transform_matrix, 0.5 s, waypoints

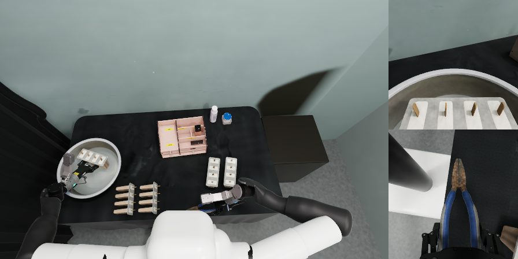R 217 -113 101, -8 47 -88, 99 16 -1, 65. L 463 546 95, 79 -27 -55, -32 -95 0, 62. Camera 54 -21 1227, 47 -1 -88, -2 -100 0
right matrix: -0.137 0.987 -0.083 0.217 0.870 0.160 0.466 -0.113 0.473 -0.009 -0.881 0.101; gripper: 0.065
left matrix: 0.521 -0.322 0.791 0.463 -0.177 -0.947 -0.269 0.546 0.835 0.000 -0.550 0.095; gripper: 0.062

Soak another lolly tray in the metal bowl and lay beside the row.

right matrix: -0.137 0.987 -0.084 0.217 0.871 0.160 0.464 -0.113 0.472 -0.010 -0.882 0.101; gripper: 0.054
left matrix: 0.513 -0.320 0.797 0.465 -0.174 -0.947 -0.269 0.547 0.841 -0.001 -0.541 0.079; gripper: 0.021
